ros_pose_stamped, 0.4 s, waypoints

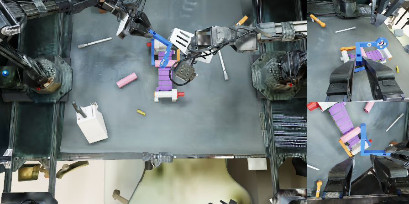R 42 -50 213, 18 39 -90, 36 83 43, 34. L 121 40 183, -36 -81 -47, -93 28 22, 13. Camera -291 28 1039, 18 1 -98, -1 -100 -1
right_pose: {position: {x: 0.0416, y: -0.0505, z: 0.2126}, orientation: {x: 0.200, y: 0.954, z: 0.216, w: 0.050}}
right_gripper: {position: 0.0335}
left_pose: {position: {x: 0.1208, y: 0.0401, z: 0.1828}, orientation: {x: 0.554, y: -0.654, z: 0.225, w: 0.463}}
left_gripper: {position: 0.0130}

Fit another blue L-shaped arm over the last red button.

right_pose: {position: {x: 0.0472, y: -0.0486, z: 0.2047}, orientation: {x: 0.210, y: 0.953, z: 0.214, w: 0.051}}
right_gripper: {position: 0.0340}
left_pose: {position: {x: 0.1157, y: 0.0317, z: 0.1843}, orientation: {x: 0.544, y: -0.646, z: 0.235, w: 0.481}}
left_gripper: {position: 0.0000}
